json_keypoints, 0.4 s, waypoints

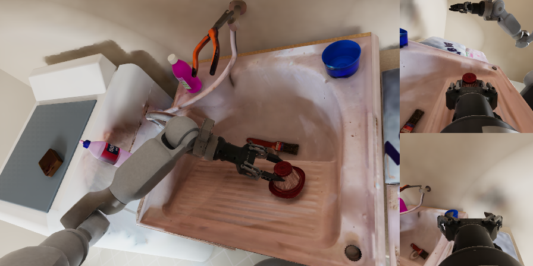R 537 -329 200, 91 29 -29, 29 -96 -4, 102. L 370 -25 8, -14 -89 -44, -95 0 31, 50. Camera 145 -206 703, 37 52 -77, 23 -85 -47
{"right": {"points": [427.9, -363.5, 235.8, 520.0, -271.0, 203.2, 554.7, -387.6, 197.8]}, "left": {"points": [386.5, 81.5, 61.2, 336.3, -25.0, 18.9, 403.3, -24.8, -2.6]}}

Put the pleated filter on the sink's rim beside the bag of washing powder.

{"left": {"points": [380.6, 1.3, 125.0, 352.0, -105.8, 76.7, 381.7, -107.5, 72.3]}}
